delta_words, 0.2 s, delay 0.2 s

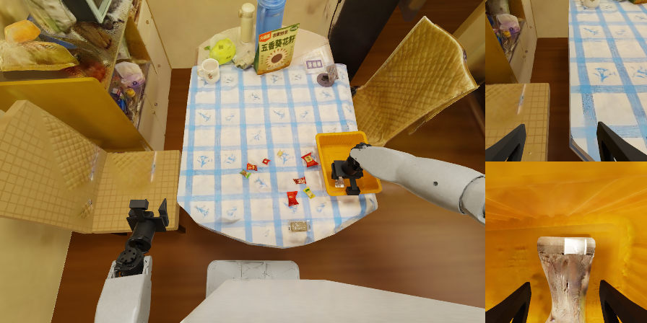R 406 938 340, 0 100 0, -100 0 0, 57. L -284 771 188, 0 47 89, 100 0 0, 61. Base. Head 0 66. Camera 959, 0 92 40, 100 0 0

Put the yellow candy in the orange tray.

R left 4 up 26 near 7 tipnear 1 ccw 1 tipright 1 close 1 L right 0 tipaway 0 open 1
